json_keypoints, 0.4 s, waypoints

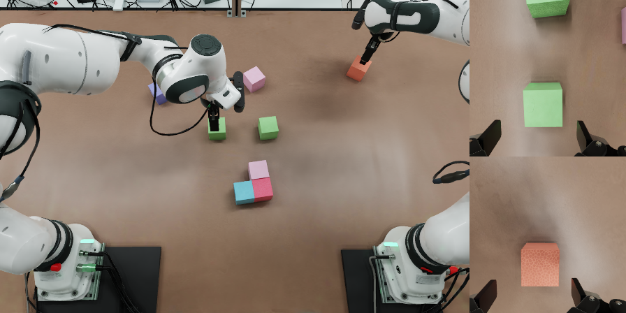R 670 -466 112, 0 0 -100, 86 -51 0, 89. L 410 80 111, 0 0 -100, -100 -4 0, 89. Camera -86 7 1022, 36 1 -93, 1 -100 0
{"right": {"points": [669.9, -466.8, 232.5, 622.7, -438.8, 112.7, 716.4, -494.2, 112.3]}, "left": {"points": [410.2, 79.8, 230.6, 355.4, 77.4, 110.7, 464.4, 81.9, 110.4]}}

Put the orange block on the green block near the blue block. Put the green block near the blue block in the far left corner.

{"right": {"points": [672.8, -470.0, 195.3, 626.4, -440.8, 75.5, 718.4, -498.6, 75.0]}, "left": {"points": [409.7, 78.2, 195.0, 354.8, 74.2, 75.2, 463.7, 82.0, 74.8]}}
